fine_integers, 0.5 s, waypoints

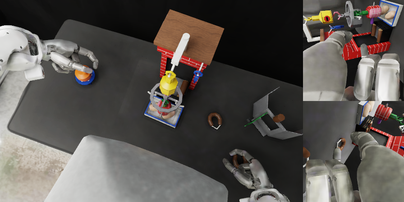R 323 -268 73, 23 78 -58, -68 56 47, 35, tips -48 -77 197, -46 -119 196, -22 -77 96, -3 -81 91, 17 -87 82. L 442 258 266, -29 -89 -35, 72 3 -69, 28, tips -42 84 194, -40 119 194, -17 82 97, 2 84 90, 22 86 82. Camera 197 -12 875, 30 9 -95, 28 -96 0
32338,-26808,7269,-7765,22734,10069,3460,-4781,-7658,19656,-4606,-11859,19646,-2236,-7747,9601,-323,-8148,9100,1661,-8668,8224,44246,25836,26603,12073,20661,-16301,2782,-4184,8427,19384,-4039,11885,19369,-1660,8175,9725,180,8359,9021,2210,8575,8209

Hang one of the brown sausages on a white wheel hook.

30897,-33408,5400,-13910,22575,4510,3354,-4782,-7657,19656,-4607,-11860,19647,-2242,-7756,9592,-323,-8148,9099,1653,-8679,8214,44246,25836,26603,12092,20652,-16308,3062,-4150,8496,19354,-4012,11811,19343,-1661,8176,9724,180,8359,9021,2210,8576,8208
